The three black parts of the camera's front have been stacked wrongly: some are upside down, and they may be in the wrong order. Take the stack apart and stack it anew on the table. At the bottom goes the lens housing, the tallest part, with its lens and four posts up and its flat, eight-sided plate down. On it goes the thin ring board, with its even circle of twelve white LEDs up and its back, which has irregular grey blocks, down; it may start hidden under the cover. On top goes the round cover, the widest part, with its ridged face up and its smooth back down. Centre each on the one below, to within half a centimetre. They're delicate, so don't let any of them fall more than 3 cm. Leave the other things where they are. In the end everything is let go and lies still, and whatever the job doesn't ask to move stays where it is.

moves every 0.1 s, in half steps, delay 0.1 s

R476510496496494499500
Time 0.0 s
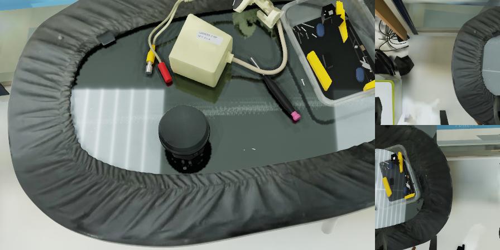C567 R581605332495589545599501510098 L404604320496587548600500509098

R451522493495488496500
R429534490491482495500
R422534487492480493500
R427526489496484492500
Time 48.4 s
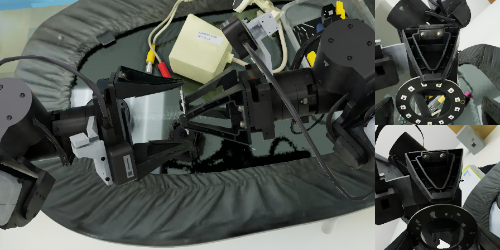C567 R488638312401502485491573568054 L489639312599501515510570429077

L503498510
L504496508
L504496508
L504496508
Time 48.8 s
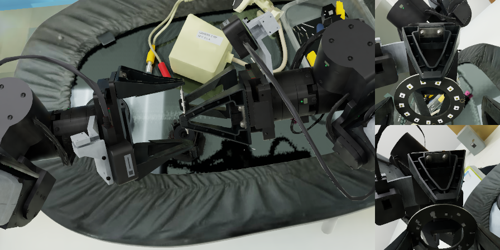C567 R488638312401501485491572569054 L489640312599501515510570429077

L504496508
L504496508
L504496508
L504496508
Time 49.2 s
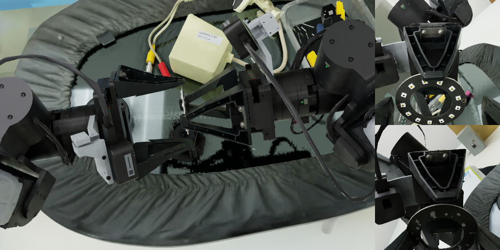C567 R488638312401501485491572569054 L490639312599501516511570430077

L502498505
hold
hold
hold
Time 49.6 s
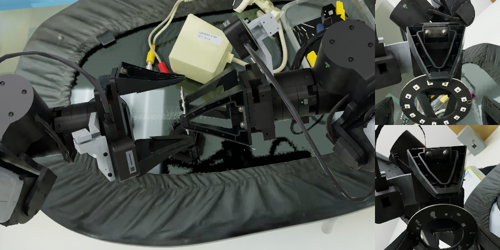C567 R488638312401501485491572569054 L490639313599501516511570430077

hold
hold
L500500500500500500495
L500500500500500500495
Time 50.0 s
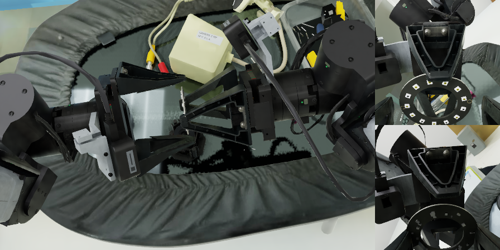C567 R488638312401501485491572569054 L490639313599501516511571430074

L500500500500500500494
L500500500500500500494
L500500500500500500494
L500500500500500500494
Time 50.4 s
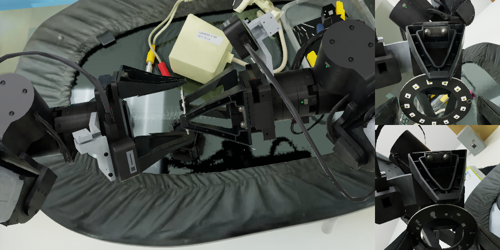C567 R488638312401501485491572569054 L490639313599501516511571430067

L500500500500500500494
L500500500500500500494
L500500500500500500494
L500500500500500500494
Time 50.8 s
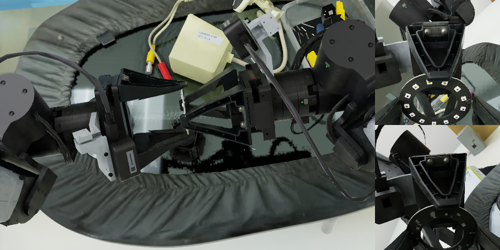C567 R488638312401501485491572569054 L490639313599501516511571430058

L500500500500500500494
L500500500500500500494
L501500498500502500494
L501500498500502500495
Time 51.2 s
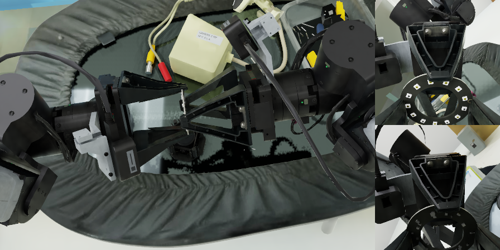C567 R488638312401501485491572569054 L490639313599501516511571430054

L500500500500500500495
L500500500500500500507
hold
hold
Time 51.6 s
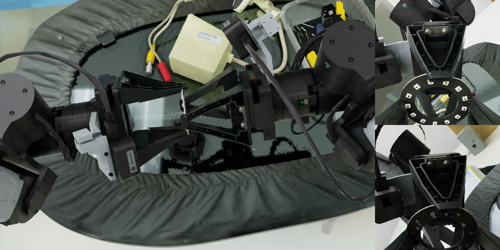C567 R488638312401501485491572569054 L490639313599501516511571430053

hold
R500500500500500500516
R500500500500500500516
R500500500500500500511
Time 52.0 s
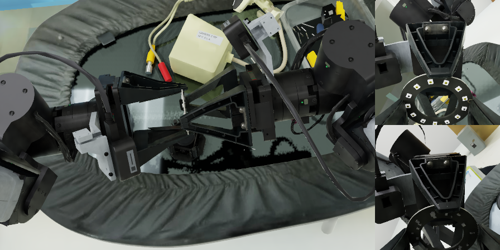C567 R488638312401501485491572569069 L490639313599501516511571430053

hold
hold
hold
R514500503500500500529 L492500499
R528500504500500500529 L486500497
